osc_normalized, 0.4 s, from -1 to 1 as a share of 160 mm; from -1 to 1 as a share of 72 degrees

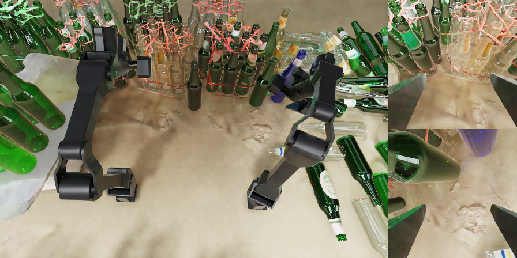R 345 -306 144, 32 30 -90, -32 -86 -40, 86. L 354 234 281, 75 1 -67, 2 -100 0, 85. Camera -174 -3 853, 47 1 -88, 5 -100 2

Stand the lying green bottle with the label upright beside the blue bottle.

[-0.394, -0.533, -0.086, 0.101, 0.123, -0.476, -1.00, 0.000, 0.000, 0.000, 0.000, 0.000, 0.000, -0.98]
